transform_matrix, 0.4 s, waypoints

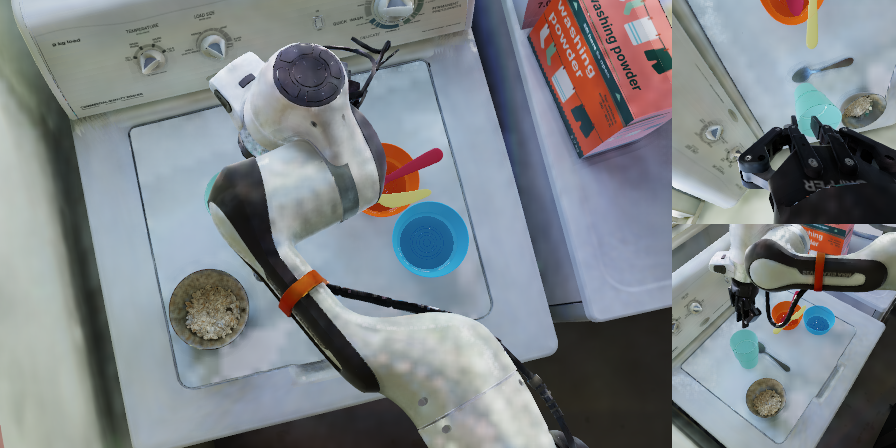R 732 223 173, 3 26 -97, -96 28 4, 29. Camera 485 161 1155, 14 -3 -99, -22 -98 0
matrix: -0.277 -0.960 0.032 0.732 -0.926 0.276 0.258 0.223 -0.257 0.042 -0.966 0.173; gripper: 0.029

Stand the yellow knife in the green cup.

matrix: -0.246 -0.969 0.002 0.687 -0.959 0.244 0.142 0.162 -0.139 0.033 -0.990 0.183; gripper: 0.037
